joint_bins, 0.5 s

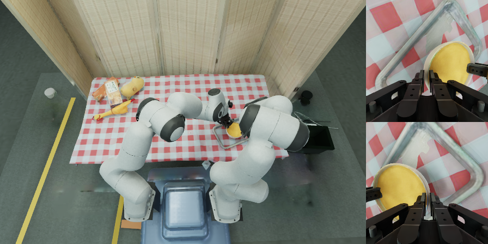R joints -25 8 -2 -150 45 148 -90, 374 -397 63, 14 35 -93, -37 -85 -37, 7. L joints -36 38 -13 -105 -25 149 -47, 422 -287 68, -15 -36 -92, -37 -85 39, 9. Camera -196 -18 1246, 48 1 -88, 1 -100 -1

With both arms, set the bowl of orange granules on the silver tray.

130 128 127 128 129 128 127 1 128 128 128 128 128 128 128 0
